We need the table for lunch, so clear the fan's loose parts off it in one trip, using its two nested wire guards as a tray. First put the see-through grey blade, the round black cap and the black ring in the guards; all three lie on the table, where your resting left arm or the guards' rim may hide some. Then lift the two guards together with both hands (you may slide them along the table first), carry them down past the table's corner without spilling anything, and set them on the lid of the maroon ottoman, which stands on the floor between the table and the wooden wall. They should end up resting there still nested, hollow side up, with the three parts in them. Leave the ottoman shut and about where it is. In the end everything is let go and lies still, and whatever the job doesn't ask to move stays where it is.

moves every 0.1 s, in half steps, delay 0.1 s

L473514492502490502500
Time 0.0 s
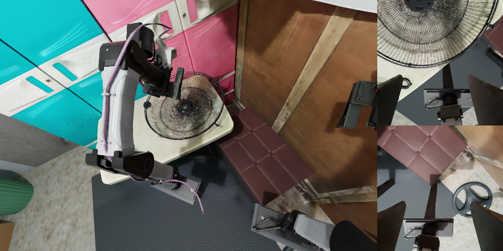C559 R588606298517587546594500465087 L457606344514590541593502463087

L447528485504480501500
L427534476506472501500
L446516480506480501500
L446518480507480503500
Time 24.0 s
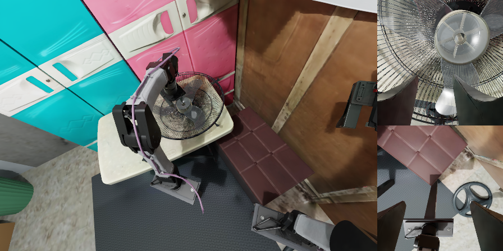C559 R588606298517587545594500465087 L450648366478594526580502560047

L444496435502480500500
L457492454504484499500
L459494456504486501506
L455498449504486499506
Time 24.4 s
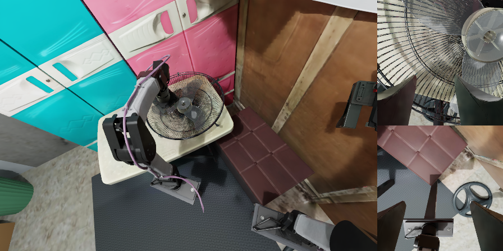C559 R588606298517587545594500465087 L443648357476594524575502566052

L446500434502484500500
L459496454502488500500
L461496456502490500506
L457500446500488500506
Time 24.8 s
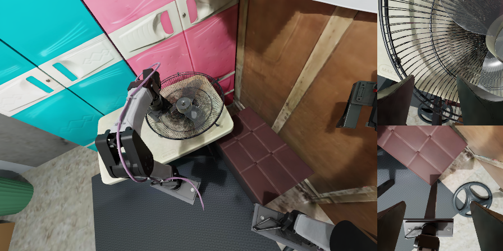C559 R588606298517587545594500465087 L435648347474594523570501572057

L448502434500486500500
L463498453502490498500
L465500453502492498506
L463504445499492496506
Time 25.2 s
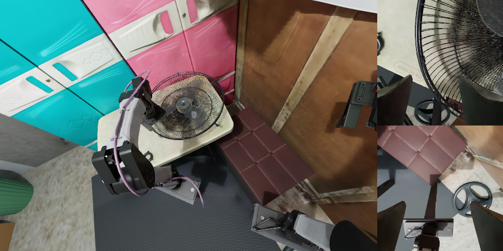C559 R588606298517587545594500465087 L427648338471593522564502577063

L454504435499490496500
L469500454502494498500
L468502452499496496506
L465504444499494496506
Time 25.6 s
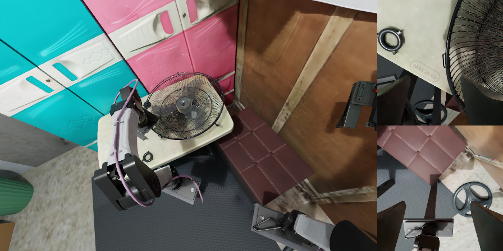C559 R588606298517587545594500465087 L420648329469593520558502582068

L454504435499490496500
L470502451
L471512453499496496507
L470522447499494494507
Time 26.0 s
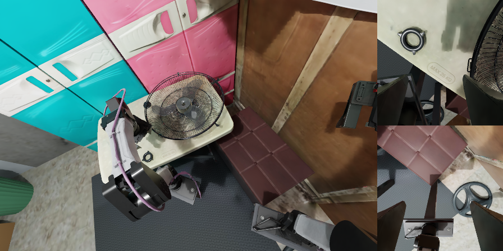C559 R588606298517587545594500465087 L412648319468593517551502586074

L459528440501490496500
L475518461
L486538476
L491554488501506496500
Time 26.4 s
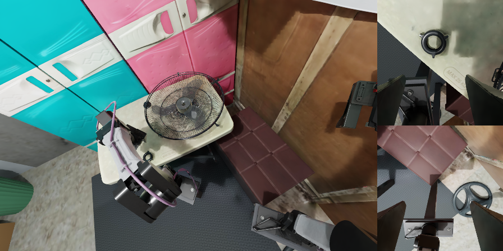C559 R588606298517587545594500465087 L406652310466593514544502590079

L496566484499506494500
L502544489499504494500
L505538495501504494500
L502536502503502493500
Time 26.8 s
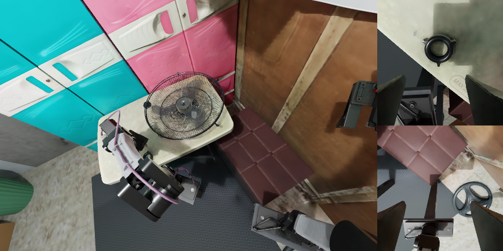C559 R588606298517587545594500465087 L404661308466593514546503589079

L504538501501502494500
L506534501501502494500
L506530501501502494500
L507526503501502494500
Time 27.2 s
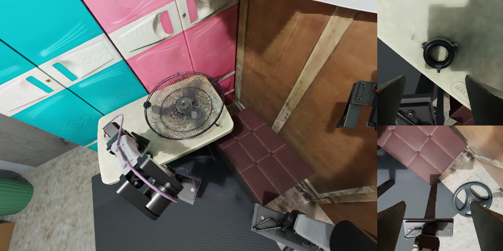C559 R588606298517587545594500465087 L404666308466593515546503589079

L505524503501500494500
L505522503
L507522503
L506518501
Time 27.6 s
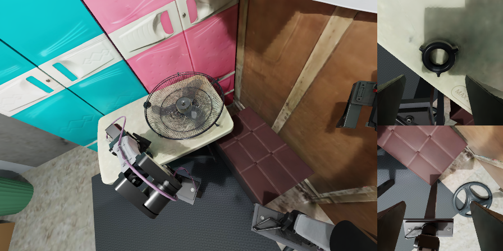C559 R588606298517587545594500465087 L404669308466593515547503588079

L506514501
L505508503
L505506503
L505506503
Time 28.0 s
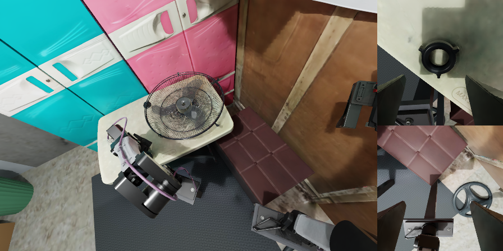C559 R588606298517587545594500465087 L404670308467593515547503588079

L505506503
L503506503
L505506503
L505506503
L505506503
L505506503
L505506503
L503504503
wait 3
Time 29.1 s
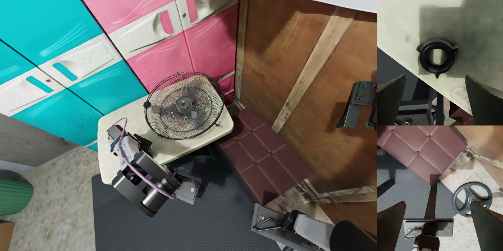C559 R588606298517587545594500465087 L405671308468594515547502588079

hold
L495508503
L487518507
L489526507
L496530501
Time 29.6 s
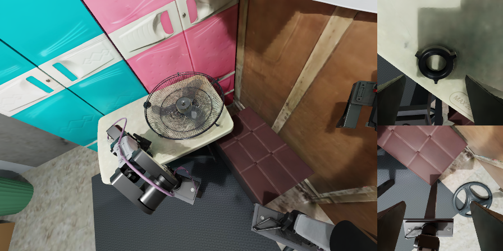C559 R588606298517587545594500465087 L403673309468593516546501589079

L500520500
L502518498
L500516498
L503518497
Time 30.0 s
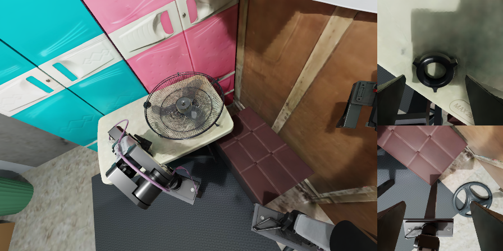C559 R588606298517587545594500465087 L402676310468593516546501589079

L503518497
L503518497
L503520497
L503514497
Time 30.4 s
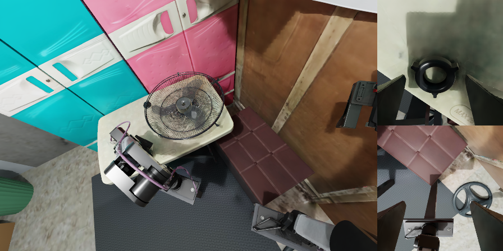C559 R588606298517587545594500465087 L402679310468593516546501589079

L503508497
L502502498
hold
hold
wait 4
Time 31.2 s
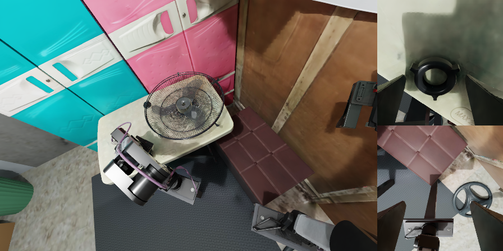C559 R588606298517587545594500465087 L402680310468594515546501589079

hold
L502502500500500500460
L502502500500500500460
L500500500500500500460
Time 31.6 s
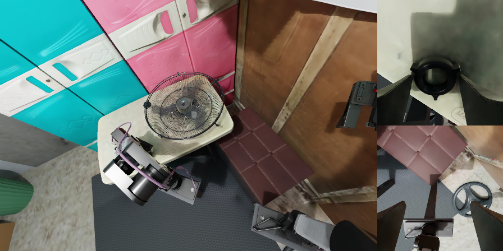C559 R588606298517587545594500465087 L402680309469594515546501589058

L500500500500500500460
L500500500500500500460
L500500500500500500460
hold
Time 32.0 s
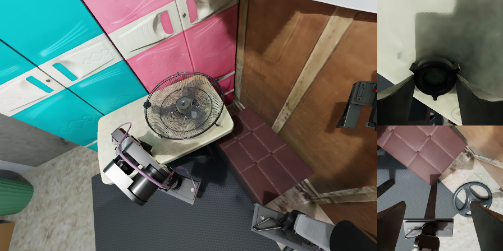C559 R588606298517587545594500465087 L402680309469594515546501589053

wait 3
L500454502500510500490
L500408502500520500490
L487366513505528505490
L466340532514532515490
L472340529513534513490
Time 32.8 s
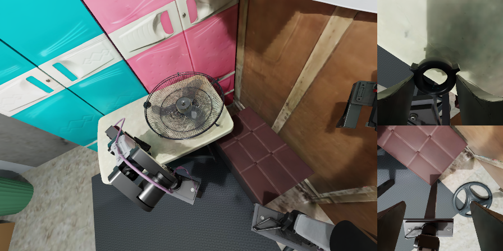C559 R588606298517587545594500465087 L405669307475596513554502584053

L481346523510534510490
L504364542510538510490
L527380564510542510490
L546424576510538508490
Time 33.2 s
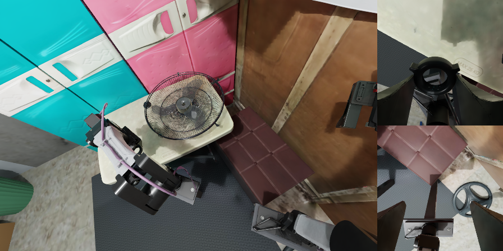C559 R588606298517587545594500465087 L405647309477595519567501574053

L553458578508530506490
L558482573505520503490
L536482551505508503490
L532480552507504505490
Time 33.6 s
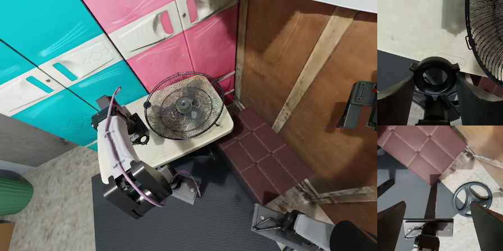C559 R588606298517587545594500465087 L415643320482595525582500558053

L536478559508506506490
L548480573508510506490
L531480554508504506490
L531480556508504506490
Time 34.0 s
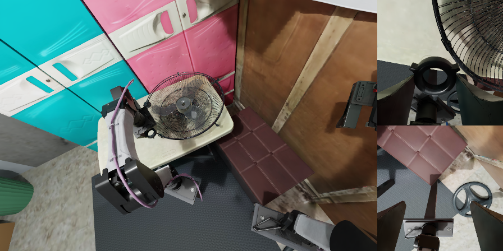C559 R588606298517587545594500465087 L423643328485595526586500551053

L539478563508506508490
L550480577508510506490
L533480556508504506490
L533480556510504506490
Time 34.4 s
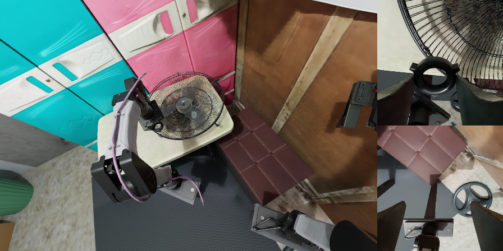C559 R588606298517587545594500465087 L431644336487595527590500544053

L541480562510508506490
L555482578509512504490
L538484557509506504490
L533500554509506504490
